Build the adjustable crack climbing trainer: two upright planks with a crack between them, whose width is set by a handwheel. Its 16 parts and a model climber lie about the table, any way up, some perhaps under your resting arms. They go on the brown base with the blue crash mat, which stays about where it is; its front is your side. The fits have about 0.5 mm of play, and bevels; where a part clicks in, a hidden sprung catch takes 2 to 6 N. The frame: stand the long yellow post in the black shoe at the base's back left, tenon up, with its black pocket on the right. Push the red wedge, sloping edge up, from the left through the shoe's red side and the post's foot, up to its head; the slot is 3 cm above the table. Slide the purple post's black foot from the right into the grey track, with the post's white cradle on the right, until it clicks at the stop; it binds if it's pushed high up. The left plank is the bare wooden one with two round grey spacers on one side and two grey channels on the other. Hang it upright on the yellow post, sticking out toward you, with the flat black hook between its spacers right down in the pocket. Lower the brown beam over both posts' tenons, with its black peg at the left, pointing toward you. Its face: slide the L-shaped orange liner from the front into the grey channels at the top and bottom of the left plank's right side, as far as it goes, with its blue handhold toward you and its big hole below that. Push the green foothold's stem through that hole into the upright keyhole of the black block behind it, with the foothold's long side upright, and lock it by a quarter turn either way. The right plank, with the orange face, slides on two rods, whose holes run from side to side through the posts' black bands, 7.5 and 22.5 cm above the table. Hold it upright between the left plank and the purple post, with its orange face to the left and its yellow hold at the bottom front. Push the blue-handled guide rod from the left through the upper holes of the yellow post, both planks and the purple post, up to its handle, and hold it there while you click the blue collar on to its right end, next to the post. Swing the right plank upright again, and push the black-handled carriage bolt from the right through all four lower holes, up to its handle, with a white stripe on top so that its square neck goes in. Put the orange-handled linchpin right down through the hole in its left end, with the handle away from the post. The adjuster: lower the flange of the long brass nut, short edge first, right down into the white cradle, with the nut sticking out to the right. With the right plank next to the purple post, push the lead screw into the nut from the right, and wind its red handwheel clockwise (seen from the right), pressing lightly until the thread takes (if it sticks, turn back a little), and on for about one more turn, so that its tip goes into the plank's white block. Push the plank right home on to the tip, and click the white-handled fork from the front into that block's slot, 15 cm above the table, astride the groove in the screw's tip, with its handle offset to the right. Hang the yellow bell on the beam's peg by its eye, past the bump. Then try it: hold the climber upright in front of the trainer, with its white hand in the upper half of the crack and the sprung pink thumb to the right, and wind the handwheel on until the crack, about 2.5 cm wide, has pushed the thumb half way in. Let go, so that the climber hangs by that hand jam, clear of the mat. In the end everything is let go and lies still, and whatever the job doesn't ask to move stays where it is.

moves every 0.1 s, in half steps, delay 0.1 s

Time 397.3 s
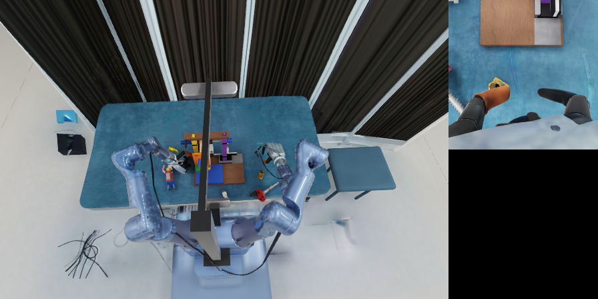C562 R550785389453588500497499600033e579688345 L448796401547522586502597474030e416689346

L494498506
L497494488
L500490470
L505486446500498500523
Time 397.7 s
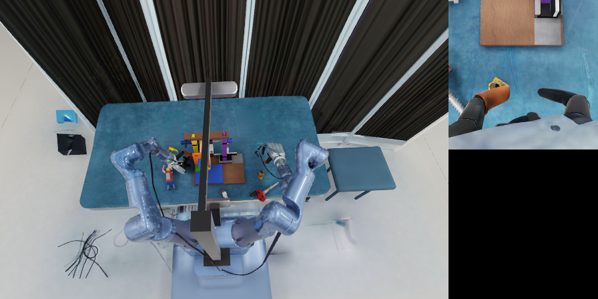C562 R550785389453588500497499600033e579688345 L447795398546522586501597474030e415687345

L506482434502496500523
L505484444500498500514
L507486446500488504506
L511486441502480508505
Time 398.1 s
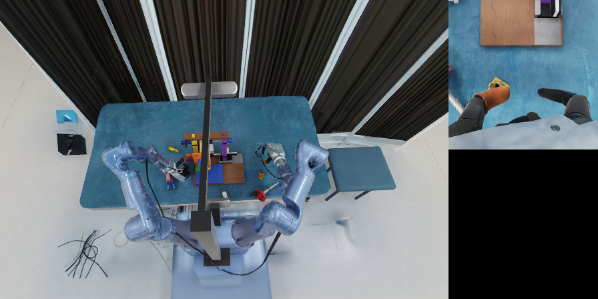C562 R550785389453588500497499600033e579688345 L448793387542522588501597475049e413679343

L518488431500480506500
L522488435495476510500
L530488436491472512500
L529490451494484508500
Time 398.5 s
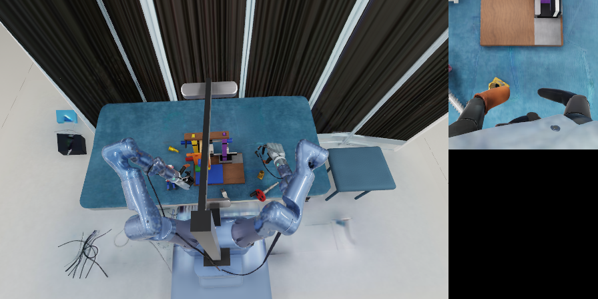C562 R550785389453588500497499600033e579688345 L453790374523527593500596472049e421671342

L530492456489484509500
L539488454483476513500
L538490462487488509500
L542490470485490509500
